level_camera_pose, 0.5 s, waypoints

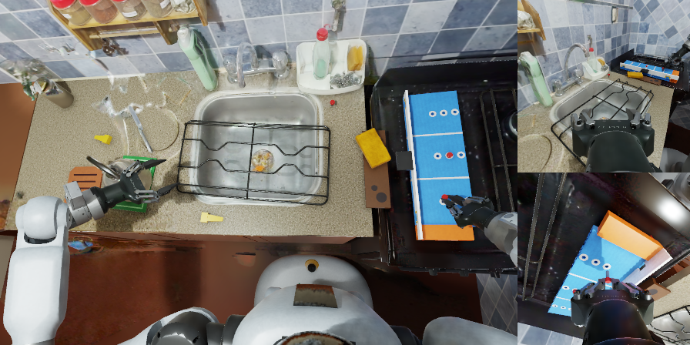R 371 910 161, -20 84 50, -88 8 -47, 14. L -356 759 227, 74 47 48, 55 0 -84, 76. Camera 1363, -15 95 27, 99 16 0
R593728290480584550412508453014 L411690307574547548555500416076

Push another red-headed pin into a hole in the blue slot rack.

R593729290481585549412507453000 L411689307574547549555500416077
